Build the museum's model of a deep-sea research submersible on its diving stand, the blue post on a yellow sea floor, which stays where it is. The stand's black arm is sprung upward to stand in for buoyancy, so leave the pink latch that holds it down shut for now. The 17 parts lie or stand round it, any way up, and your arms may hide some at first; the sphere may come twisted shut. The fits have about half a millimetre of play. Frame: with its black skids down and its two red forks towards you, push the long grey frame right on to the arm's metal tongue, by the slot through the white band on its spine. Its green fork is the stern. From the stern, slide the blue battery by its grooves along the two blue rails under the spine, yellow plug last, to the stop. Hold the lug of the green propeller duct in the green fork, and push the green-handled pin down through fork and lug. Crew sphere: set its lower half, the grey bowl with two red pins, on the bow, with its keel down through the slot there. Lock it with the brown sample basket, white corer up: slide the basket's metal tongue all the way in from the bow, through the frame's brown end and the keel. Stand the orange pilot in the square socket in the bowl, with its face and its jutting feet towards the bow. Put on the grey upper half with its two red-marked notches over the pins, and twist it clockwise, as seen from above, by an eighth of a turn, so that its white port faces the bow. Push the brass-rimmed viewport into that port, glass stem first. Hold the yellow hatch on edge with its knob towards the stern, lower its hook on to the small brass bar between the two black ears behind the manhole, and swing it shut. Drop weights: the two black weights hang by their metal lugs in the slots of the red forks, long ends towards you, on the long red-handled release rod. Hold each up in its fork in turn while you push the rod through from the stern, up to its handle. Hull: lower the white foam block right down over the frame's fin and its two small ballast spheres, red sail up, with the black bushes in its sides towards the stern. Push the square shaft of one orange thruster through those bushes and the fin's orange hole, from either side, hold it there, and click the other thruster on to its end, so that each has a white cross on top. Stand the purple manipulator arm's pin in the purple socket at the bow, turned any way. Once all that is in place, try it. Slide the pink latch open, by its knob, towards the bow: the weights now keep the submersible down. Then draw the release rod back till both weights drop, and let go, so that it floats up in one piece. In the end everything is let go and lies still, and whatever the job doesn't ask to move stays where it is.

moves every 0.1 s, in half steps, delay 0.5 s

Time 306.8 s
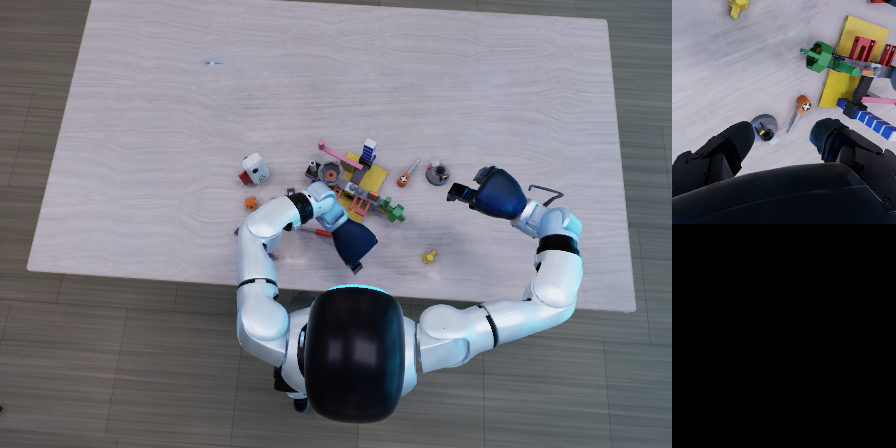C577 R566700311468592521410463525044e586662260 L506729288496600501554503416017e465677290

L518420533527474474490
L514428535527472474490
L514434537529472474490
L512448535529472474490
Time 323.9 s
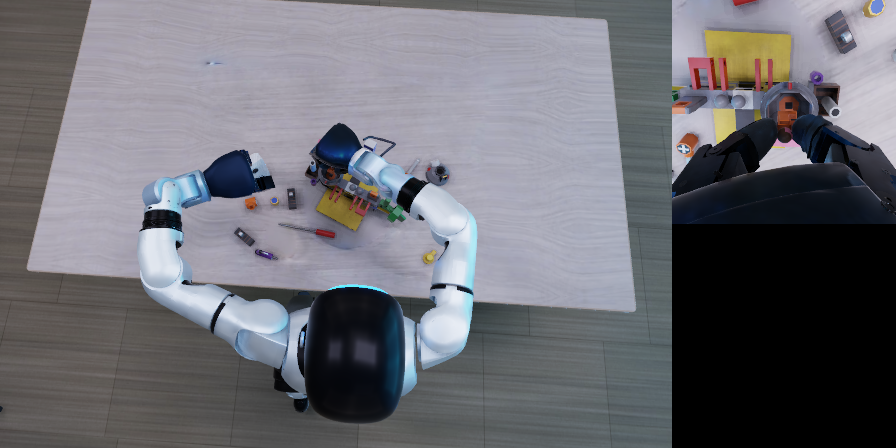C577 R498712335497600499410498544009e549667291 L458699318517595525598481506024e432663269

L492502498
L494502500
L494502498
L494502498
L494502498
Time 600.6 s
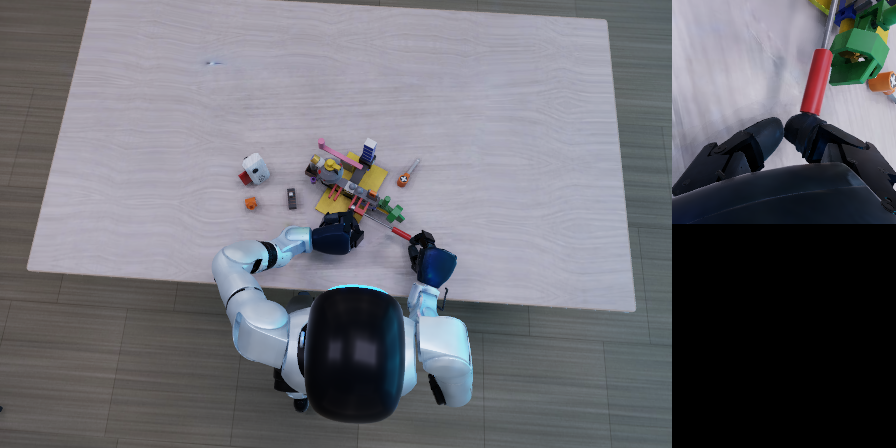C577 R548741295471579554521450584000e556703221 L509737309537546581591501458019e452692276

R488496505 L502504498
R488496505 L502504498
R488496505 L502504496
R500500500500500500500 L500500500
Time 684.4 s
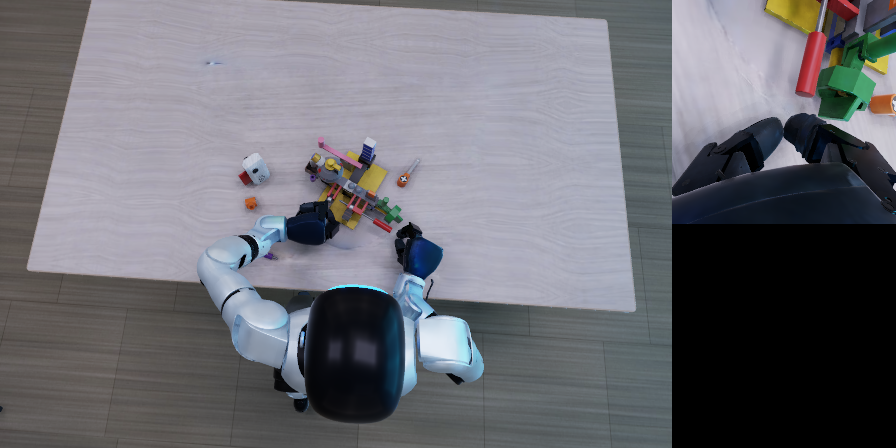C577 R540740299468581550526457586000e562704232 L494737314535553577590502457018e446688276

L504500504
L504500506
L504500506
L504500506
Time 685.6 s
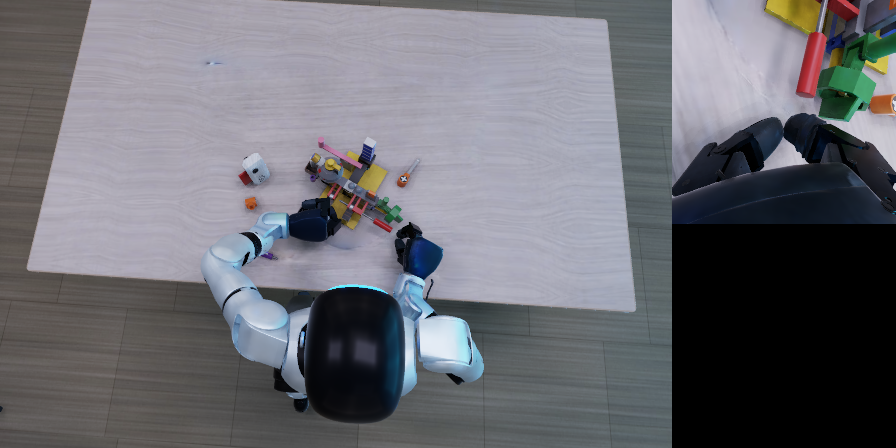C577 R540740299468581550526457586000e562704232 L495737316535553577590502457018e448688277

R496500500
R494500500
R490500501
R490502501
R490502501
R490502501
R490500501
R490500503
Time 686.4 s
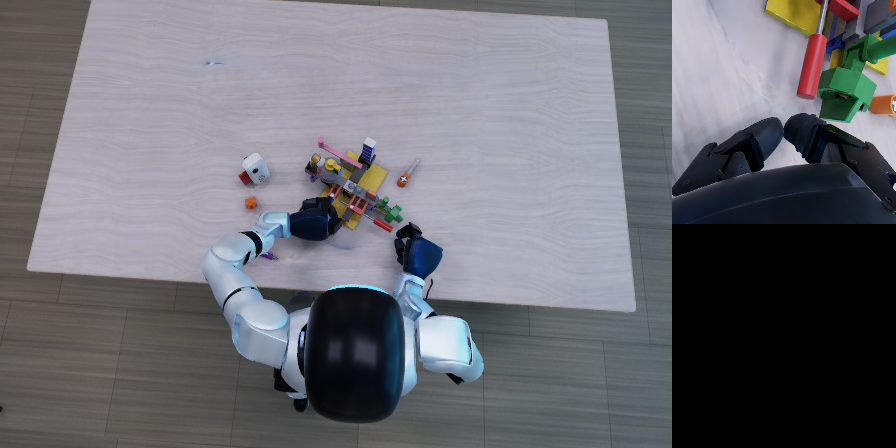C577 R539740299468581550527457586000e561705232 L496737316535553577590502457018e448688277

R492500502
R492500502
R494500500
R494500500
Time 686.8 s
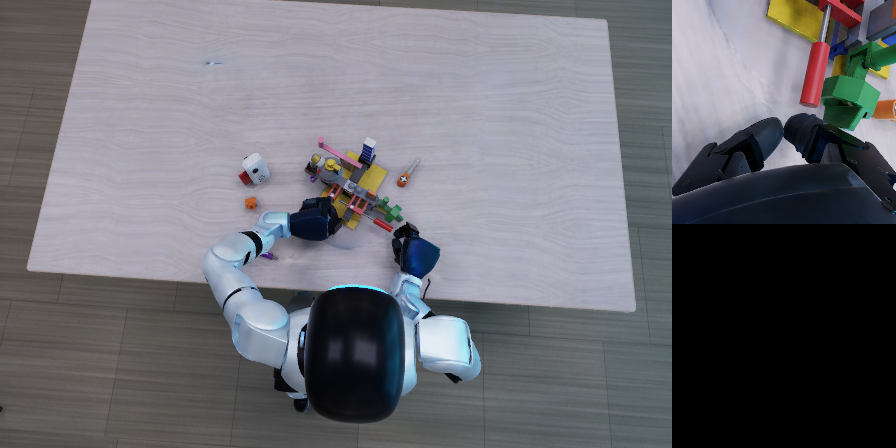C577 R538740299468581550527457587000e560705233 L496737316535553577590502457018e448688277

R494500500
R494500500
R492498502
R492498502
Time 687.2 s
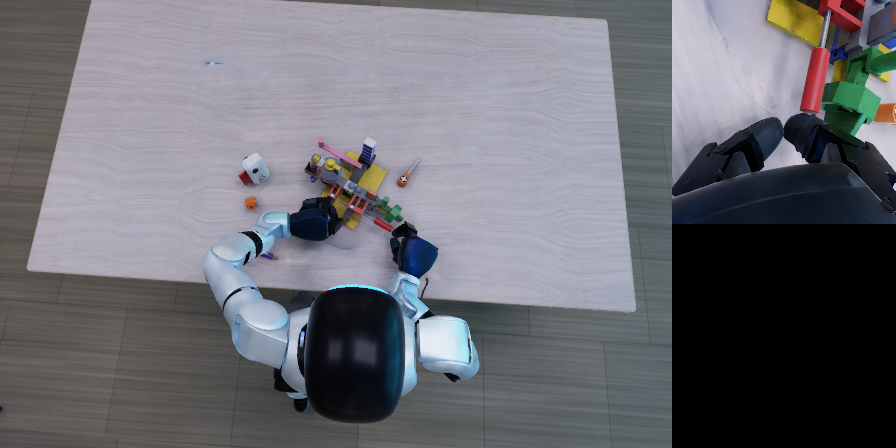C577 R537740299468581550527457587000e560705233 L496737316536553577590502457018e448688277

R492498502
R492498500
R490498503
R488498505
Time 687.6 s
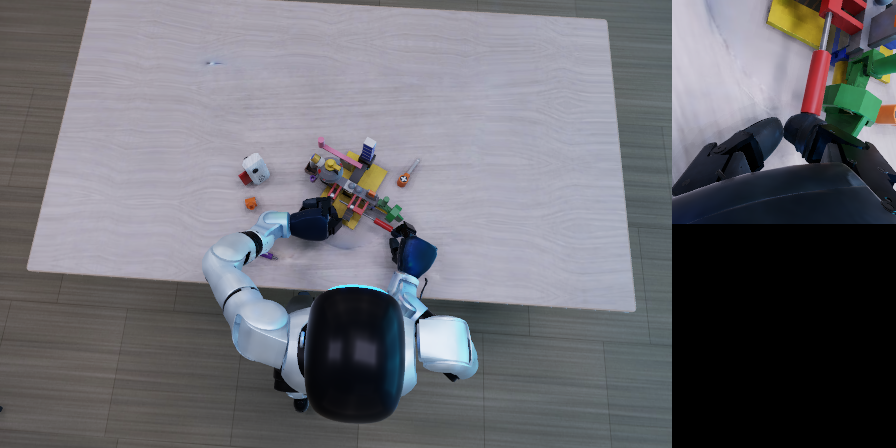C577 R537740299468581550527457587000e559706233 L496737316536553577590502457018e448688277

R488500505
R490500503
R492500502
R492500502
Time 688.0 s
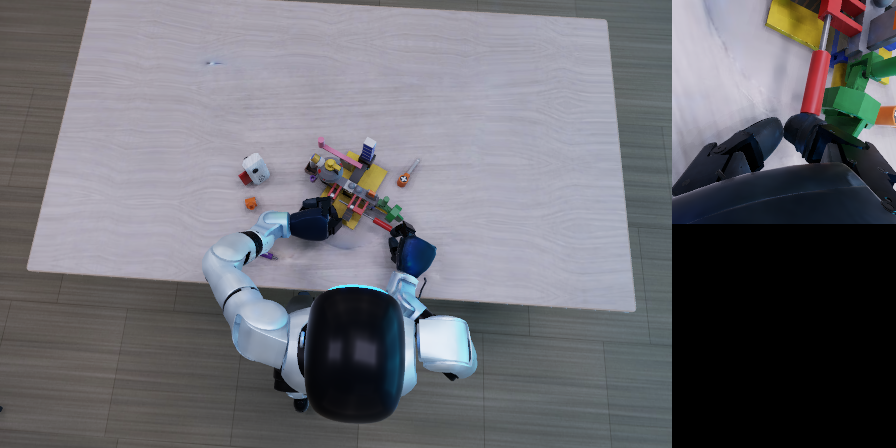C577 R536740300469581550527457586000e559706234 L496737316536553577590502457018e449688277

R490500503
R490500503
R490500503
R490500503
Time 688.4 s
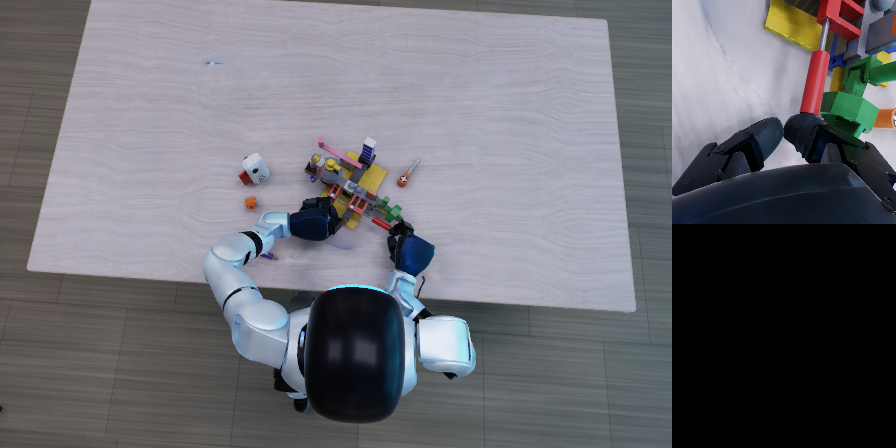C577 R535740300469581550526457586000e558706235 L496737316536553577590502457018e449688277

R490498503
R492500502
R490500503
R490500503
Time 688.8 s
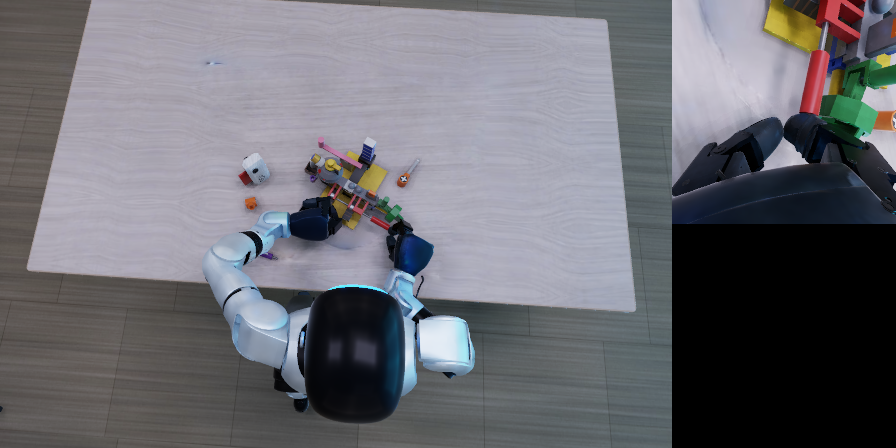C577 R535740301469581550526457586000e558707235 L496737316536553577590502457018e449688277

R490498503
R490500503
R490498503
R490500503
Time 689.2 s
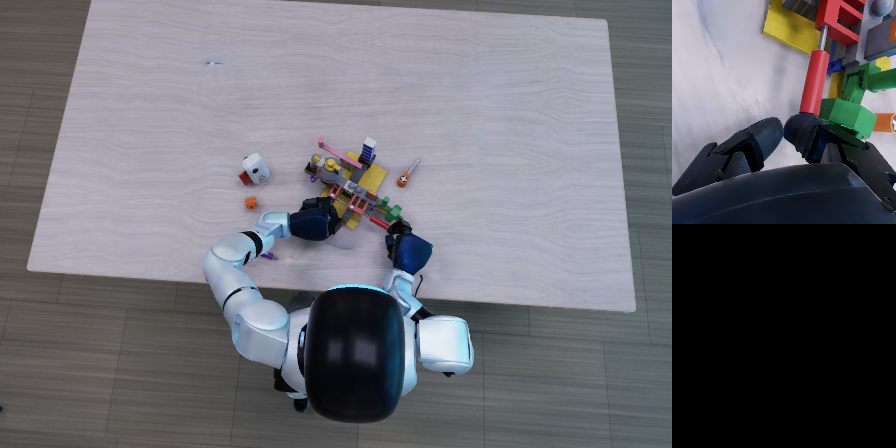C577 R534740301469581550526457586000e557707235 L496737316536553577590502457018e449688277

R490500503
R490500503
R490498503
R490500503
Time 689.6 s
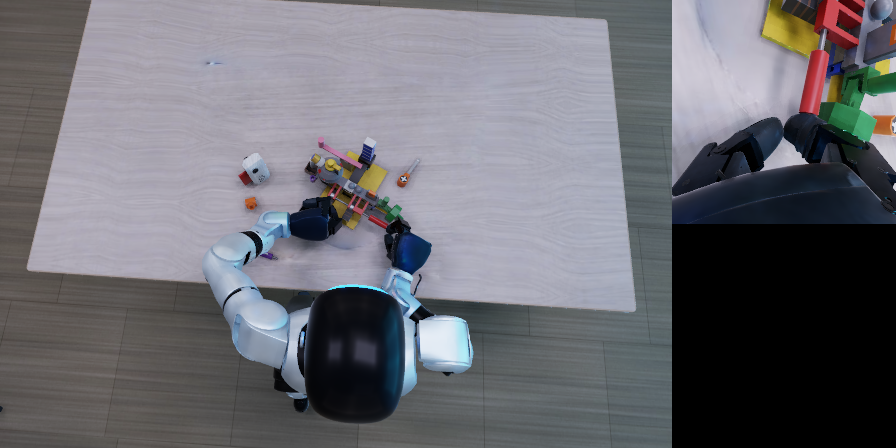C577 R533740302469581550526457586000e557707236 L496737316536553577590502457018e449688277

R486498505
R486498505
R484498505
R500500500500500500500
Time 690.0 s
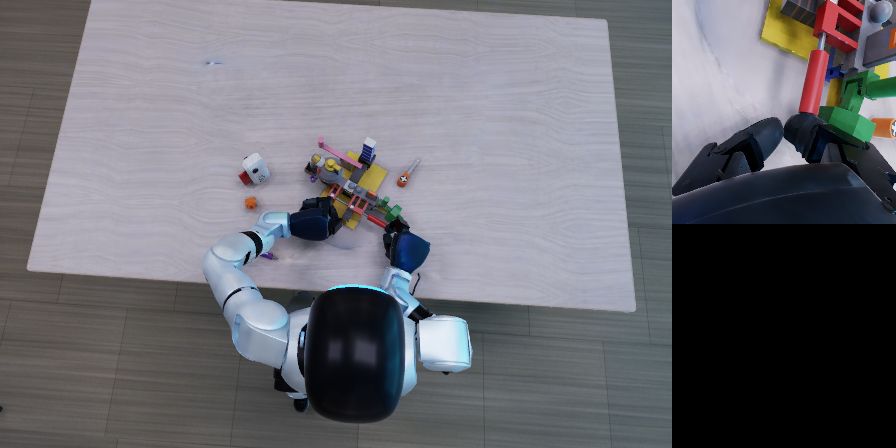C577 R533740302469581550526457586000e556707236 L496737316536553577590502457018e449688277

R500500500
hold
R494500498
R494500498
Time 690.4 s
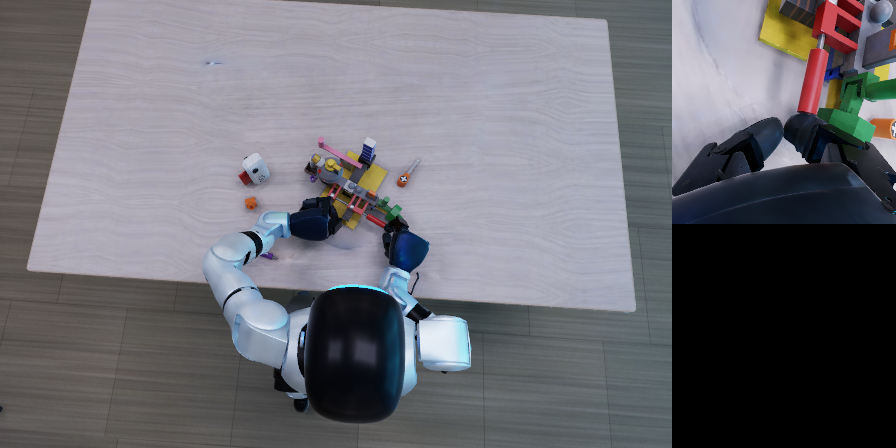C577 R533740302470581550527457586000e556707237 L496737316536553577590502457018e449688277

R494500498 L498500498
R494500498 L498502498
R494500498
R496500500 L498504498
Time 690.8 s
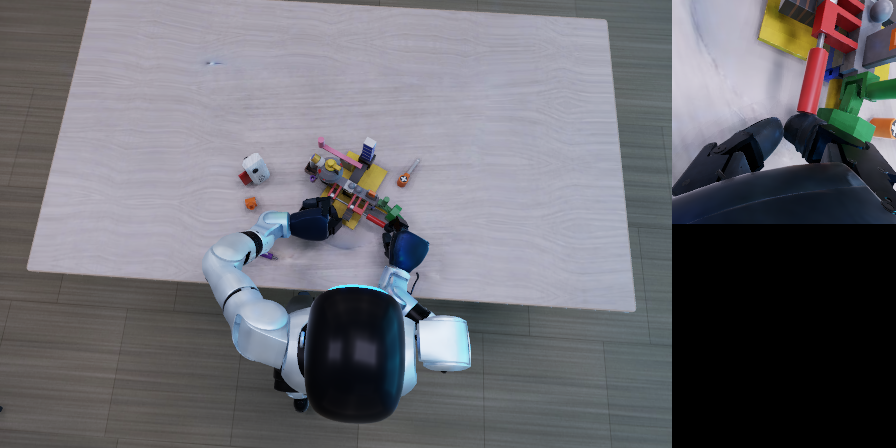C577 R533740302470581550527457586000e555708237 L496737316536553577590502457018e449688277

L498504498
L500504498
L500504498
L500502498
L500502496
L498502496
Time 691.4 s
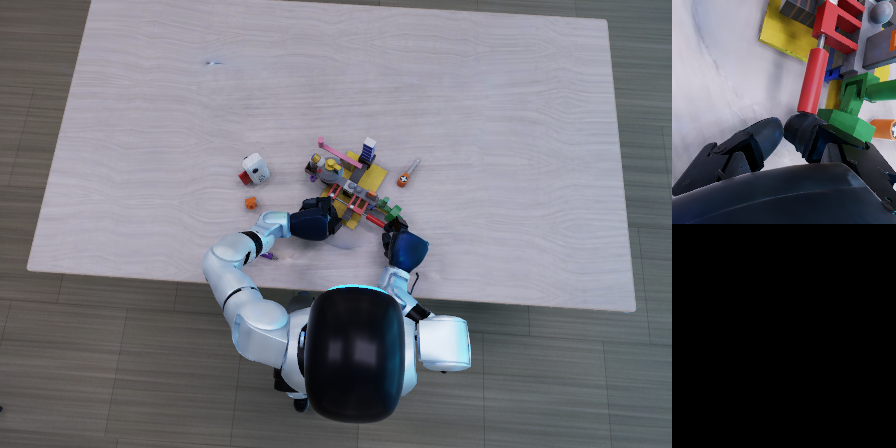C577 R532740302470581550527457586000e555708237 L496737316536553577590502457018e449688277

L500502498
L498502498
L500502498
L500502498
L498502496
L498504496
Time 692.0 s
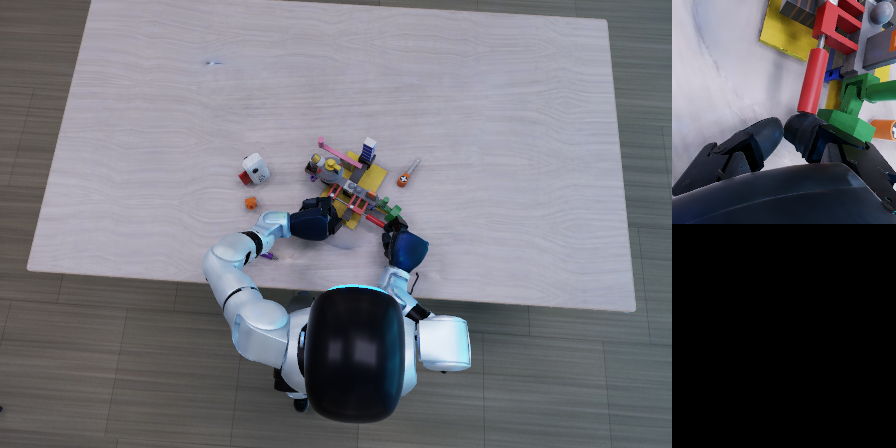C577 R532740302470581550527457586000e555708237 L496737316536552577590502457018e449688277

L498502498
L498502498
L500502498
L500502498
L500504498
L498504498
L500502498
L500502498
L500502496
L498502498
L498502498
L500502498
L500502498
L498502498
L500502496
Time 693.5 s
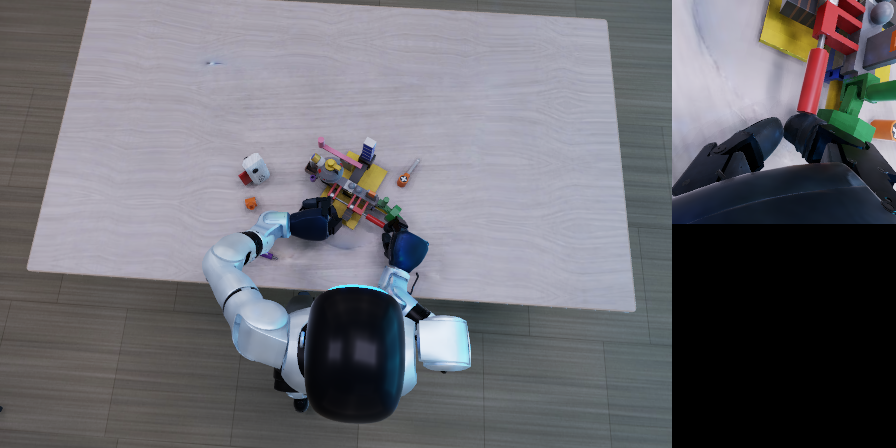C577 R532740302470581550527457586000e555708237 L496737316536552577590502457018e449688277

R498500500 L500502498
L500502498
R498500500 L498504498
R496500502 L498502498
R496498502 L498502498
R494498502 L500502496
R494498502 L500502496
R494498504
R494498504 L500504498
R492496504
R494496502
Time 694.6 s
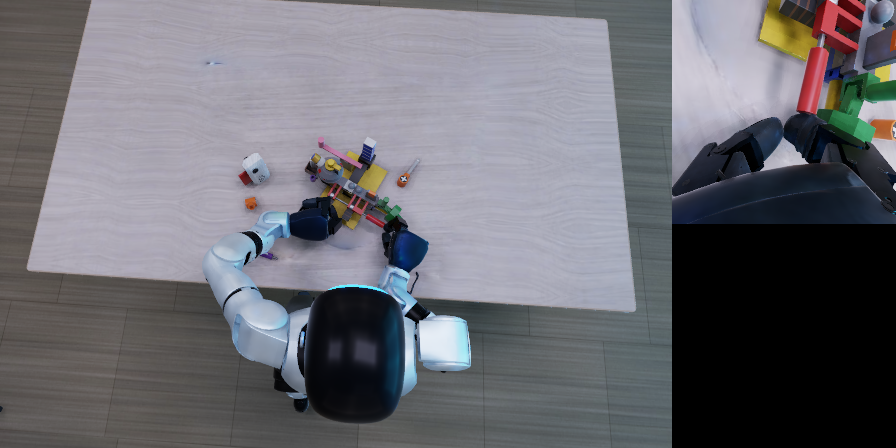C577 R532741303470582550527457586000e555708237 L495737317536552577590502457018e449688277

R494496502
R494496502
R494496504
R492496504
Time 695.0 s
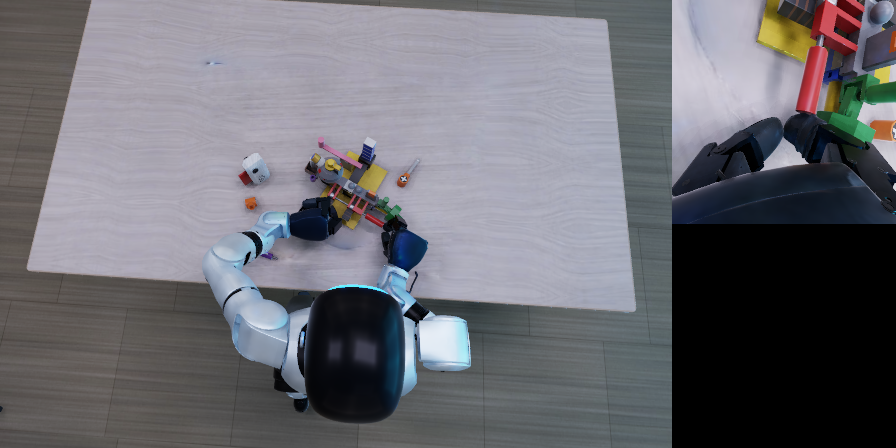C577 R532741303470582550527457586000e555708238 L496737316536553577590502457018e449688277

R492496504
R500500500500500500500
hold
R500498498
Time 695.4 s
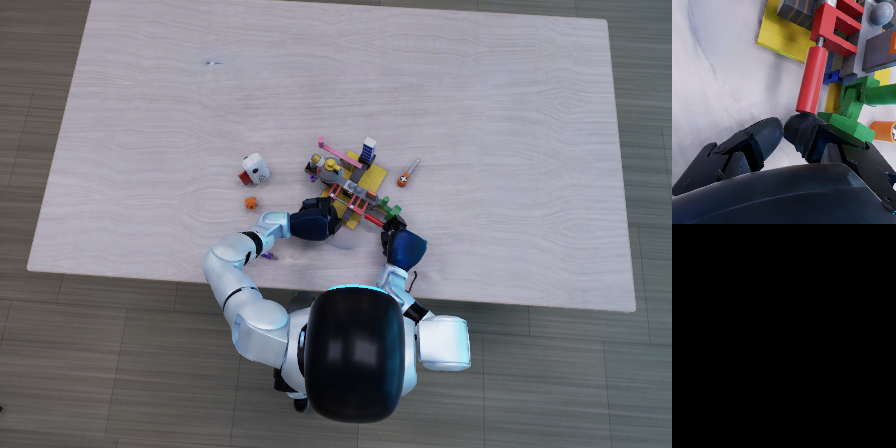C577 R532741303471582549527458586000e554708238 L496737316536552577590502457018e449688277

R500498496
hold
hold
hold
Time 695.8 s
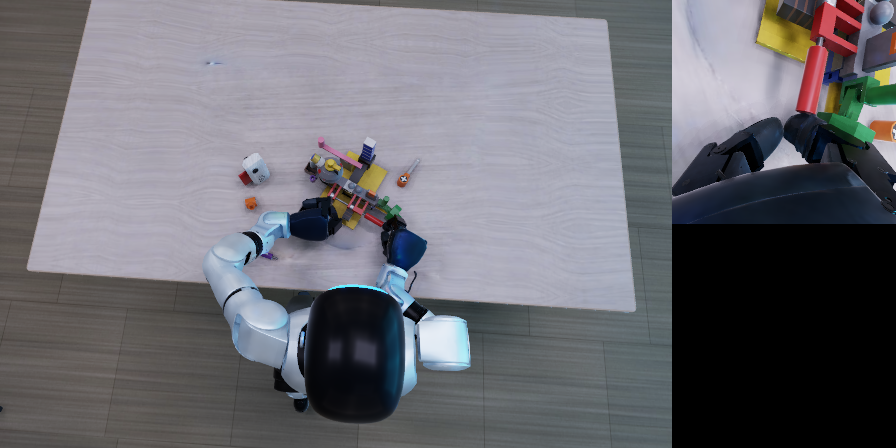C577 R532741303471582549527458586000e554708238 L496737316536552577590502457018e449688277

hold
hold
hold
hold
hold
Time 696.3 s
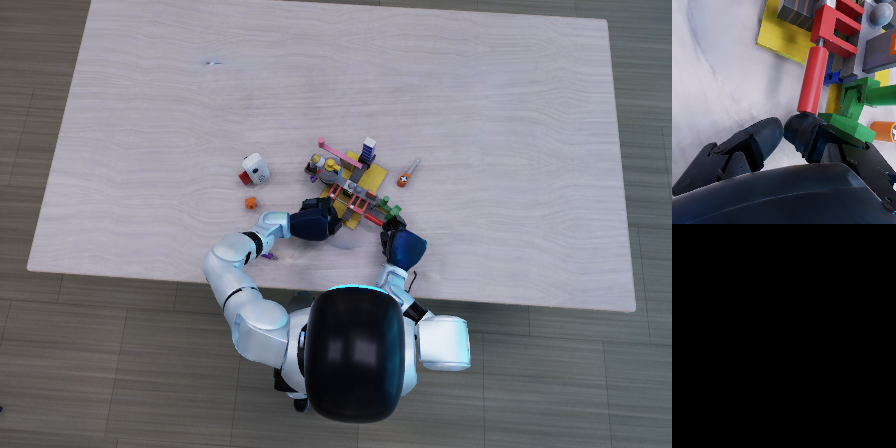C577 R531741303470582549528458586000e554708238 L496737316536553577590502457018e449688277

hold
hold
R502498500
R500498500
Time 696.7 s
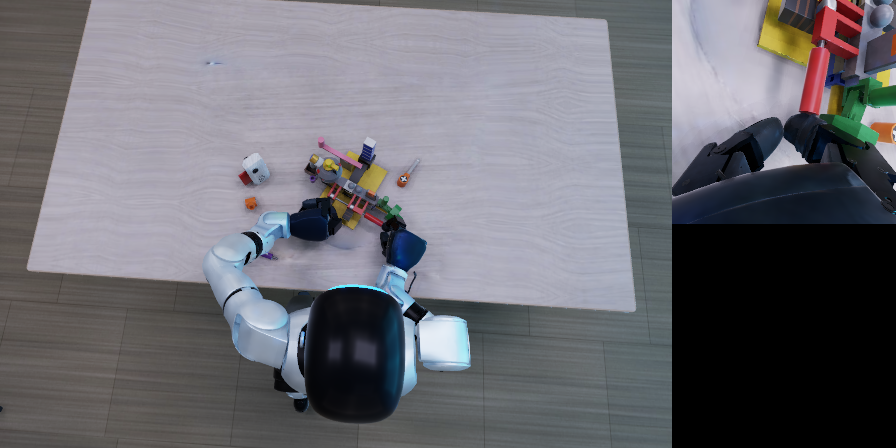C577 R531740303470582549527458586000e554708238 L495737316536553577590502457018e449689277

R498496500
R498498500
R498500502
R498500504
R498500504
R496500504
R496500504
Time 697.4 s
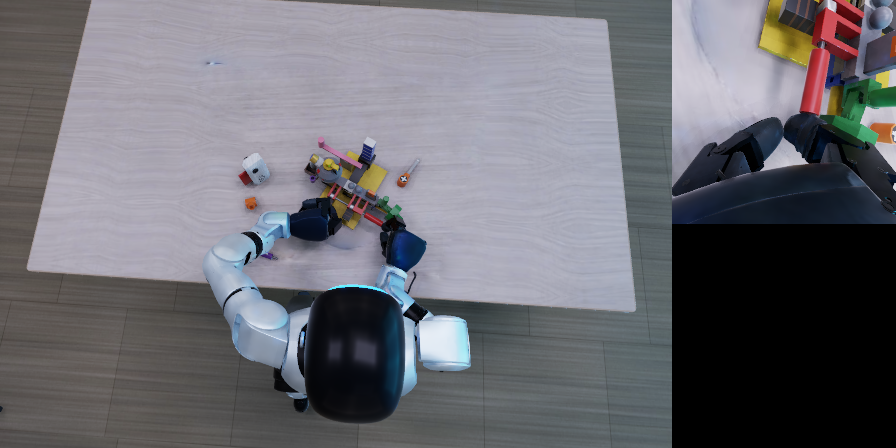C577 R531740303470582549527458586000e554708238 L495737316536553577590502457018e449689277

R496500504
R494500506
R494498506
R496498506
R496500504
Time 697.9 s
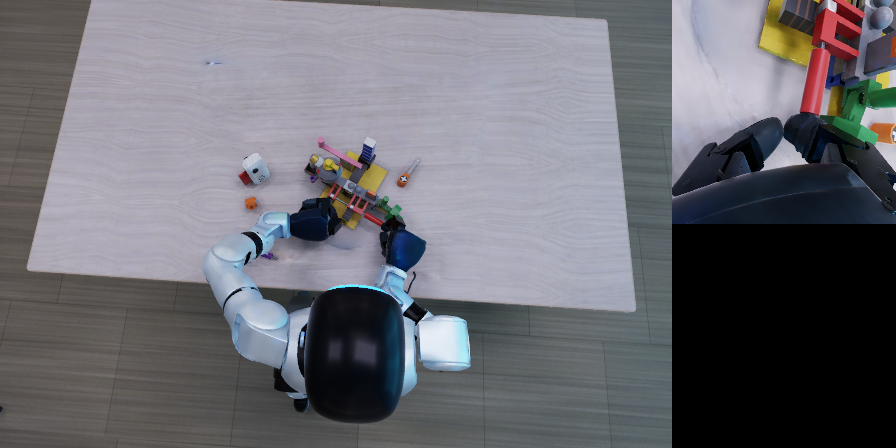C577 R531740303470582549527458586000e554708238 L495737316536553577590502457018e449689277

R496500506
R494500506
R496498504
R496498504
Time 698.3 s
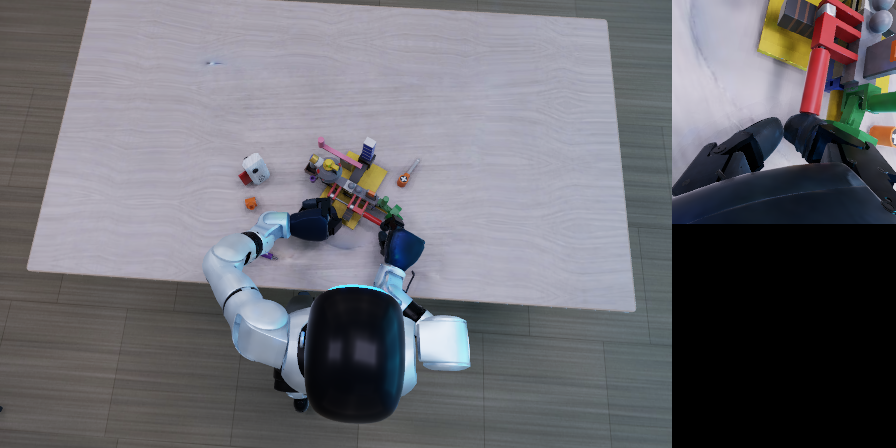C577 R530740303470582549527458586000e553708238 L495737316536553577590502457018e449689277

R498498504
R498498504
R498498504
R498498504
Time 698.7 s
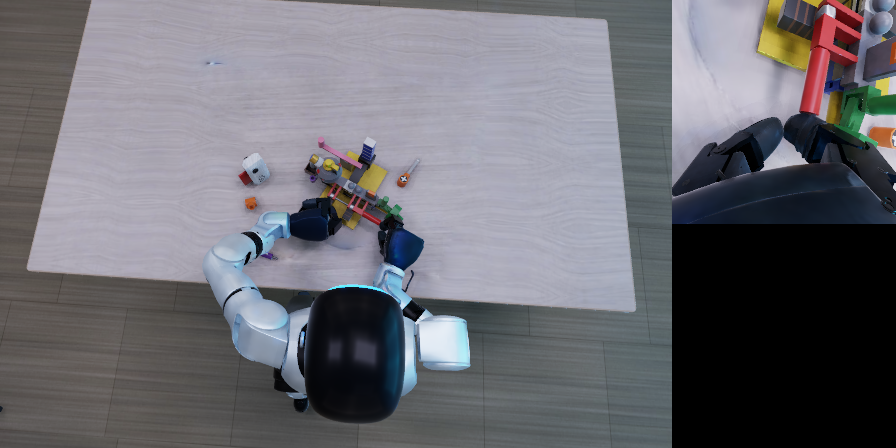C577 R530740304470582549528458586000e553708239 L495737316536553577590502457018e449689277

hold
hold
R500500500
hold
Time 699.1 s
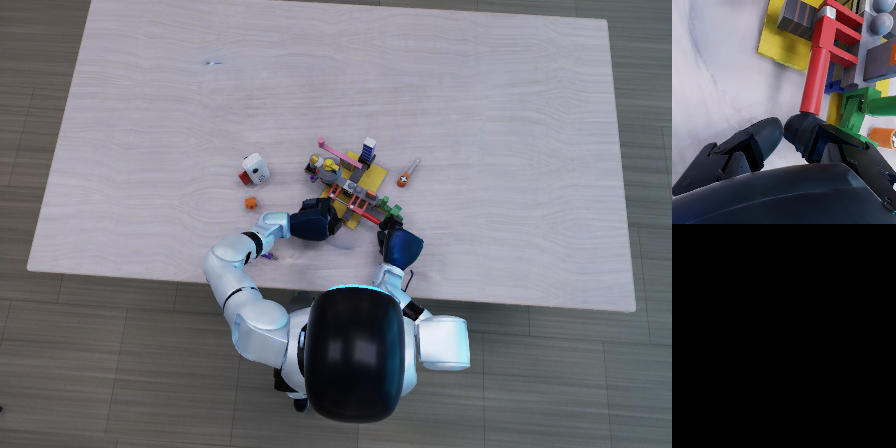C577 R530740304471582549528458586000e553708239 L495737316536553577590502457018e449689277

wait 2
R502500498 L500498500500498500520
R504500496 L500498500500498500520
R508500494 L500498500500500500516
R512500491 L496502500500500502510
R516502491 L496502500500500502508
R519504489 L496502500500500502507
R518504491 L496502500500500502506
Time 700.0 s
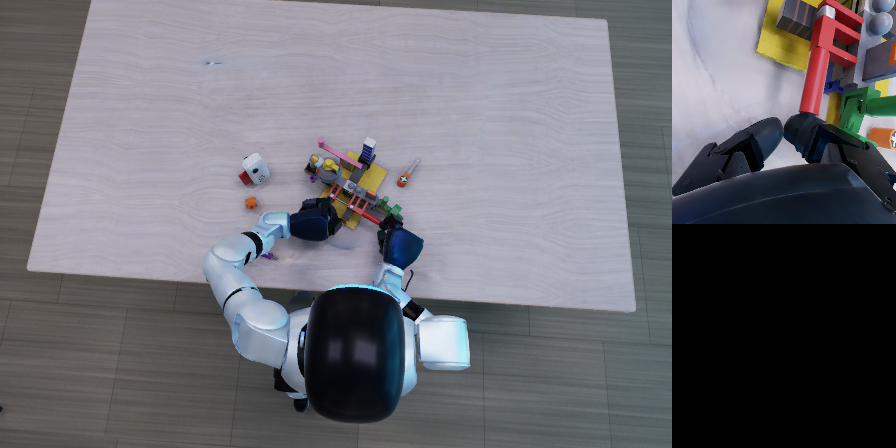C577 R530740304470582549527458586000e553708239 L496737316536553577590501457022e449688277

R512502493 L496502500500500502505
R508502496 L496502500500500502505
R508504496 L496502500500500502505
R510506495 L498500500500500502505
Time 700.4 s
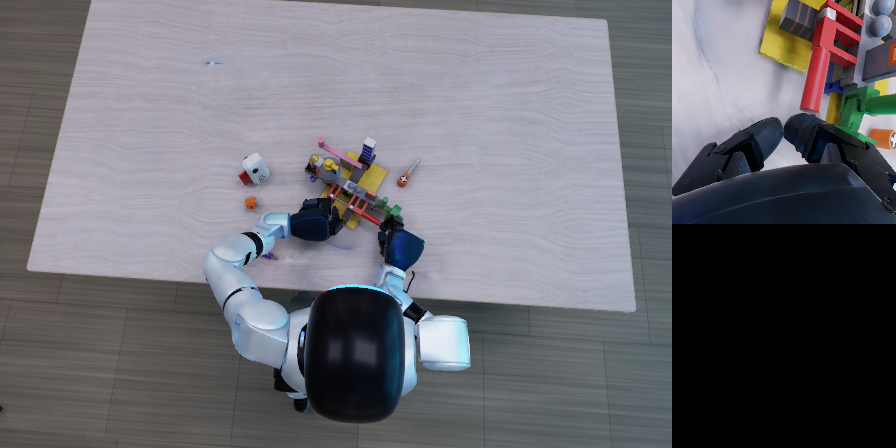C577 R530740303469581549526457587000e554708238 L496737316536553577590501457028e449688277

R510506495
R510506495
R510506495
R510506495
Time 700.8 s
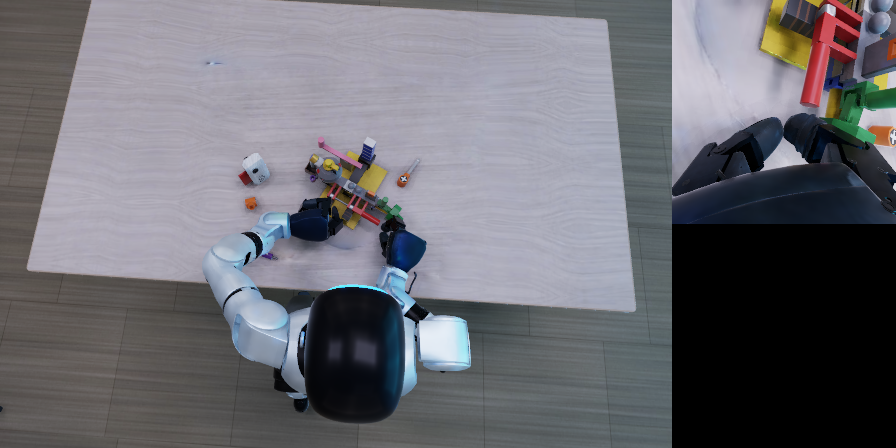C577 R531740303469581550526457586000e555708237 L496737316535553577591501458028e448688277

R506504496
R504502498
R504502498
hold
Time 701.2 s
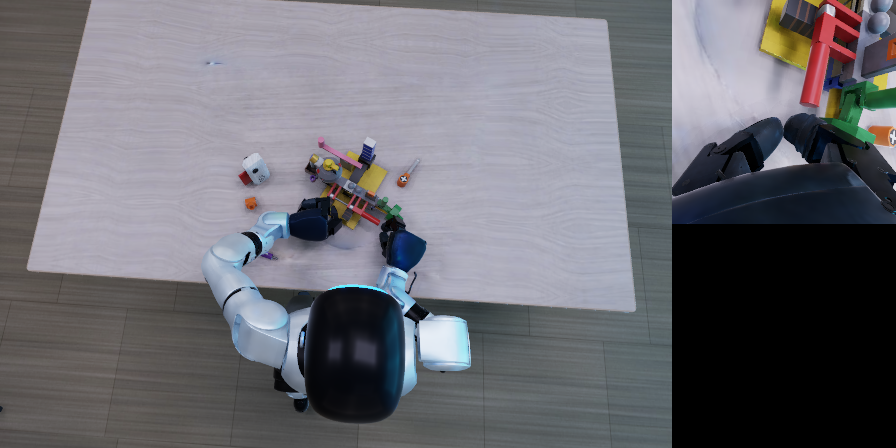C577 R531740303469581550526457586000e555708237 L495737316535553577591502458029e448688277

hold
hold
hold
hold
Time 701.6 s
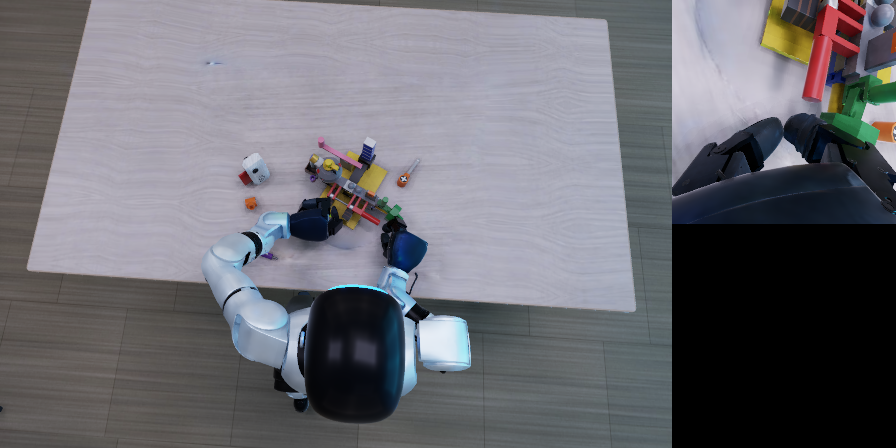C577 R532740302469582549527458587000e556707237 L495737316535553577591502458029e448688277

hold
R512492497 L493492486
R526484497 L484484473
R540462504 L480476465498496494500
R547446511 L478476463493492488500
R537450512 L484482471491492488500
R537450514 L487484481489488485500
R543446516 L489486489487484481500
R547440517 L486486493485480479500
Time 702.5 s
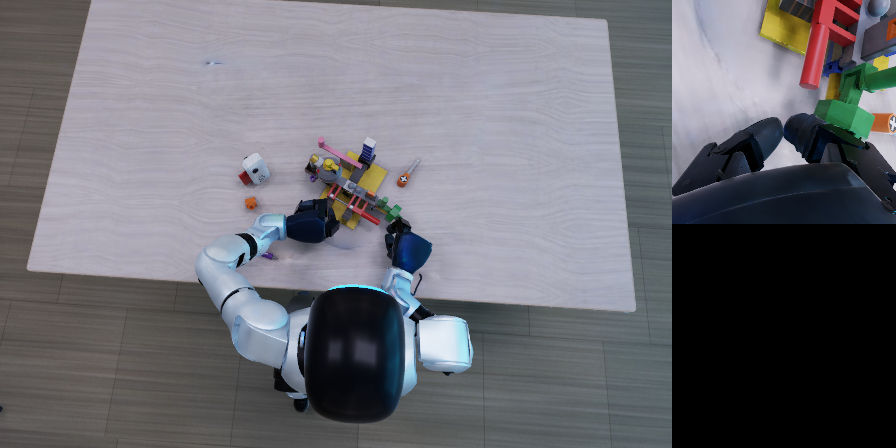C577 R536738302470582549526458587000e559706236 L492734313534553578591502459029e444686275

R547434519500502500500 L484486493485480479500
R549432521 L482486493485480479500
R549434519 L482486493485482479500
R551434519 L482486495485480479500
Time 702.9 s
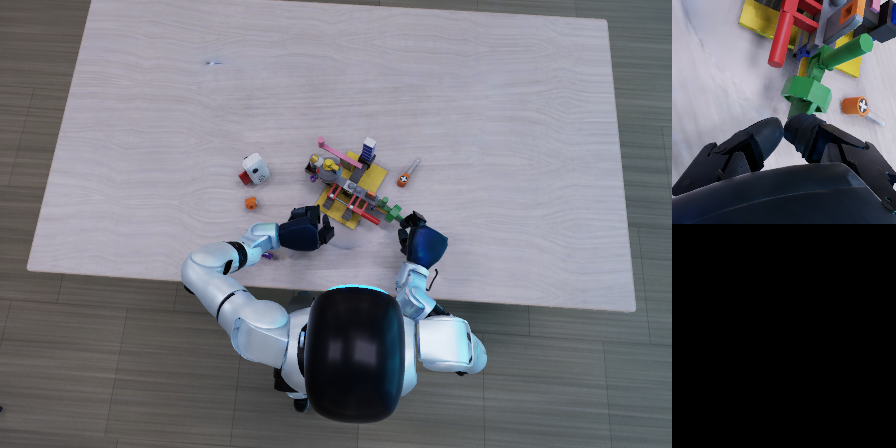C577 R543729303470582548526458587000e565703237 L489732309533555576593494464029e440683272

R553432521 L480488497485480477500
R551432521 L482490495485480479500
R551432521 L480490497485480479500
R553428521 L480490497483480479500
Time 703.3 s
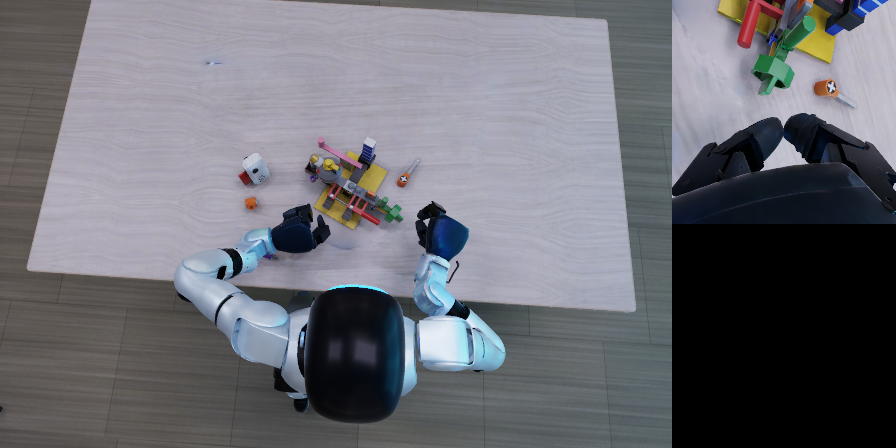C577 R551719306470583548527459587000e573698238 L486729308531558575595480476029e437683269

R551430521506502498500 L480492499485480479500
R533452514 L478490499483478477500
R519474509 L474490499480474473500
R508488506 L470490500476472471505
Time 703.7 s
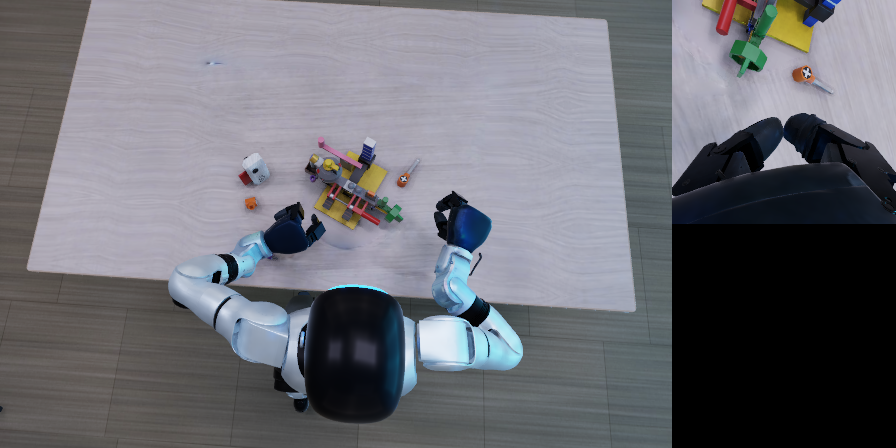C577 R560709309470583547527460588000e578693239 L483727307530561573594468489029e435682267

R508490506 L470492502476472469505
R508492504 L470492504476472469505
R508492504 L470492504476470469500
R508492504 L470492506476470469500
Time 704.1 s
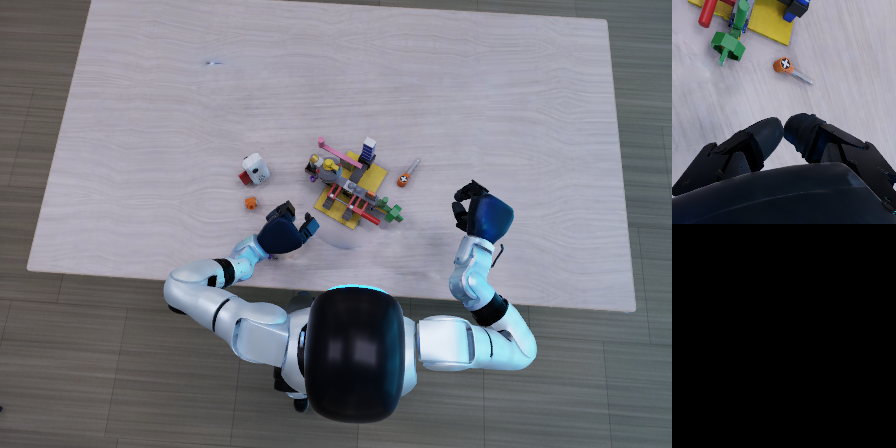C577 R565702311470582548528459587000e581689240 L479725308528565571590456505029e433681264

R508492504 L468494506478470469500
R508492504 L468496508478472469500
R508492504 L468496508478472469500
R508490504e496508498 L469496510476472469500e493498478
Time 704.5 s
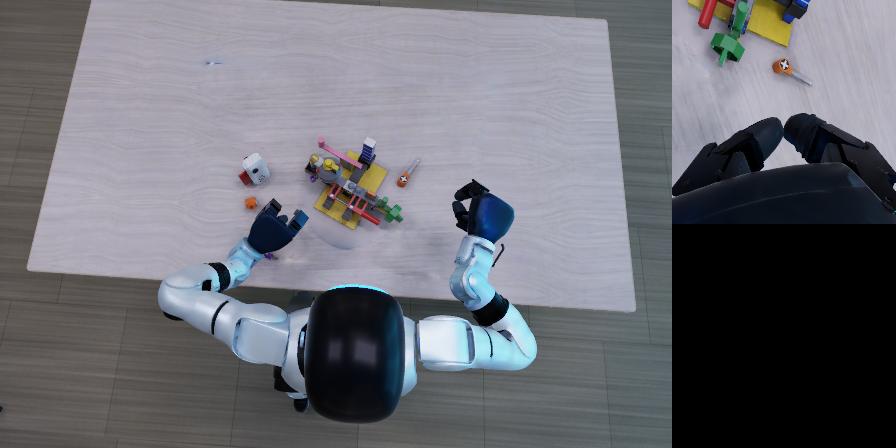C577 R565702311470582548527459587000e581689240 L474724309528570566579444526029e432680262

R508492504e494508498 L466498508476470469500e493500478
R506494504 L469496510476470469505
R506496504 L469492516480470471505
R504498502 L469496512478472471505
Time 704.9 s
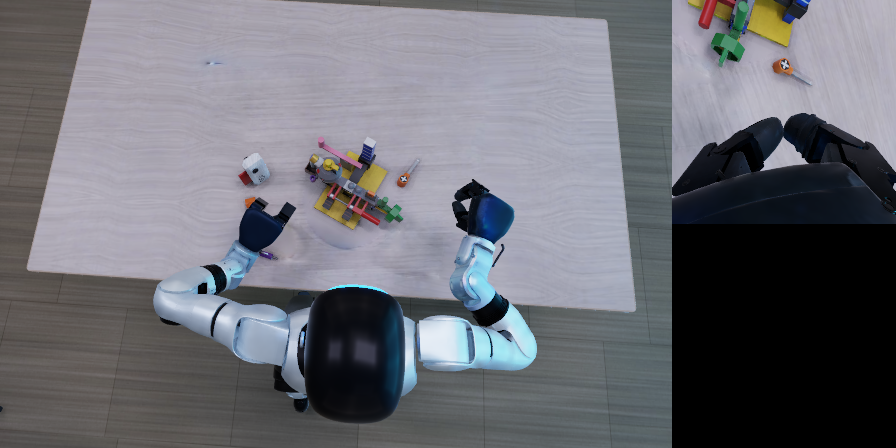C577 R565701311470582548527459587000e581689240 L469723310530573561562436546029e431679260

R504498502 L467498512476472471500
R502496502 L465500512476470471500
R504496502 L465500514476470471500
R504498502 L463502514476468471500
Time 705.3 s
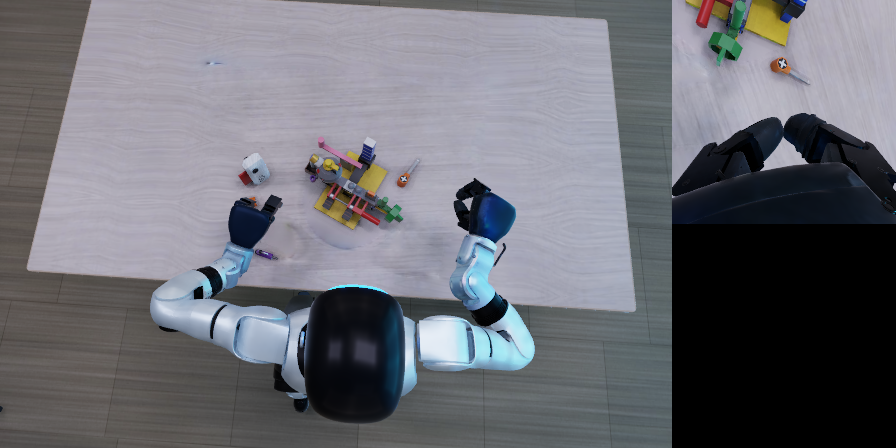C577 R566701311470582549527458587000e581690240 L464722312533576556541435564030e430678258

R504496502 L463502516476470471500
R502498502 L463504516476470471500
R504498502 L461504518478470471500
R504498502 L461504520478468471500
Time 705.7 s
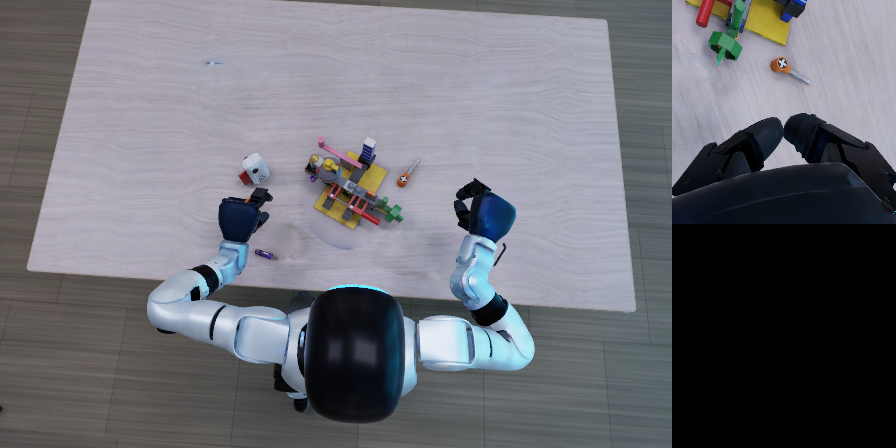C577 R566701311470582549527459587000e581690240 L459722315537577551519439577030e429677257

R504498502 L461504520476468473500
R502496502 L463506522476468471500
R502496502 L461506526478470473500
R502498502 L460508528478468471500
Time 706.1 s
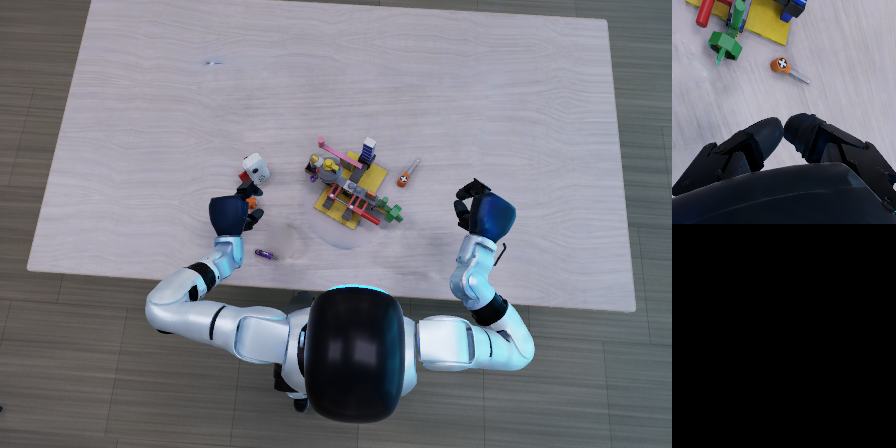C577 R566701311470582549527458587000e581690240 L454722318542577547496450586030e429676257

Re494510498 L462510528478468471500
Re492510498 L464512528476468471500
L464512530476470471500
R504496502 L471508520485478483500
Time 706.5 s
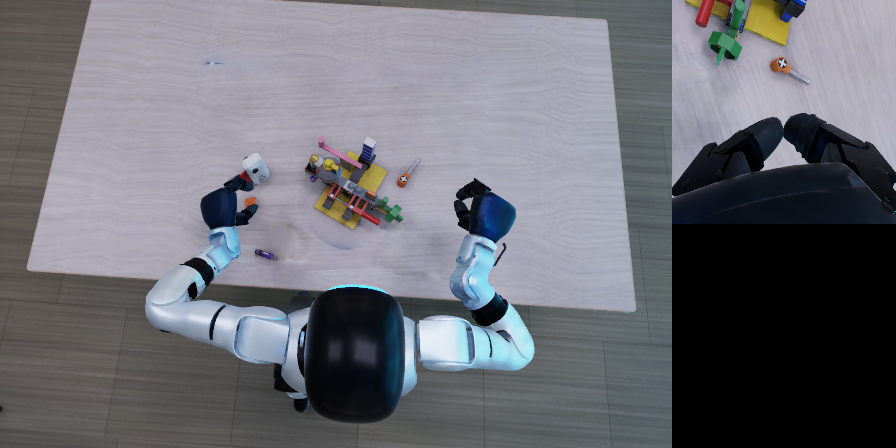C577 R566701311471582549527458587000e580690240 L449723322548576544474465590030e429676258

R502496502 L473510518485478483500
R502496502 L475508517485478483500
L477506517487480483500
L481510511491484488500
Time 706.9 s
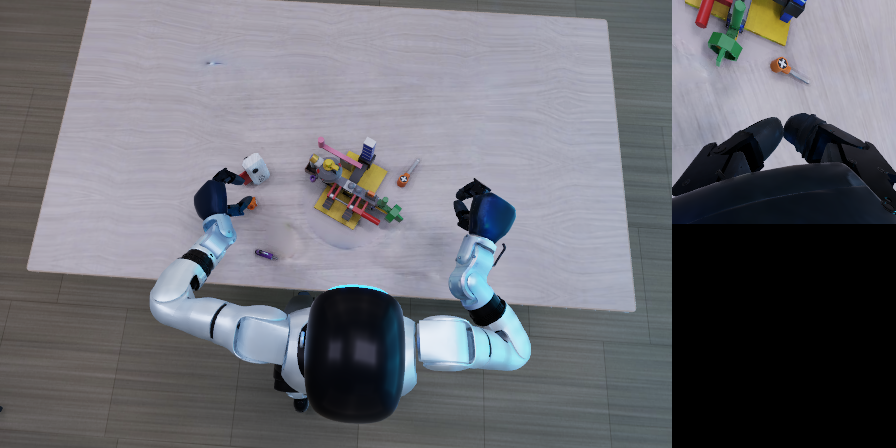C577 R566701311470582549528458587000e580691240 L444726327554574541455483588030e430678260

L487510511496490494500
L491510513498492496500
L489510513498494498500
L491512513496494496500
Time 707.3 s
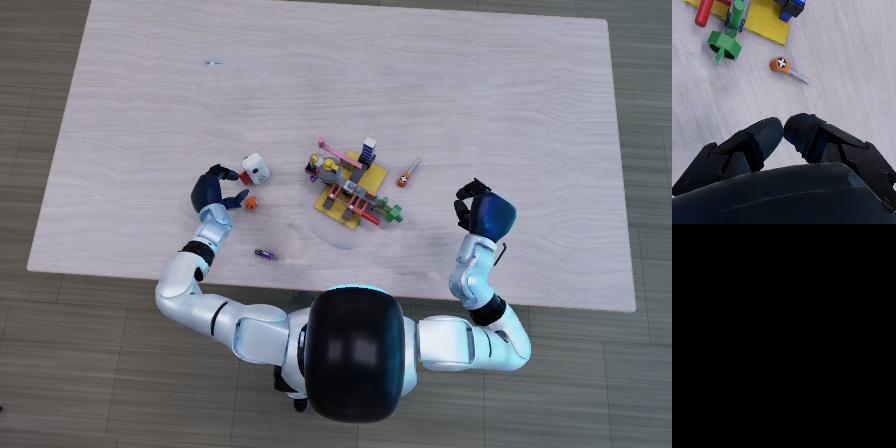C577 R566701311471582549527458587000e580691240 L441727330556572541445496583030e432679263

L491510511498494498500
L490508505
Re494508496 L492504500
Re494508496 L494500500
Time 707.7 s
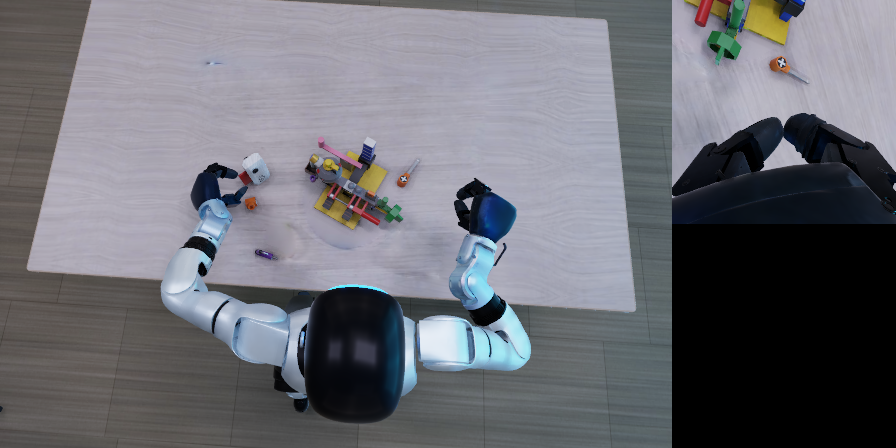C577 R566701312471582549527458587000e580691240 L441729332558570541441500581030e433681265

L494500500
L494500500
L492500500
L494500500
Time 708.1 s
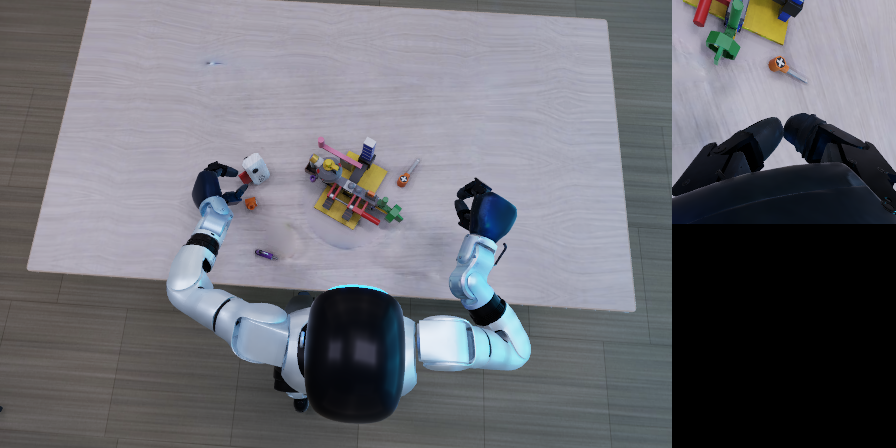C577 R566701312471582549528458586000e579691240 L440731333558570542440502580030e435682266

L494500500
L494500500
L494500500
L494500500
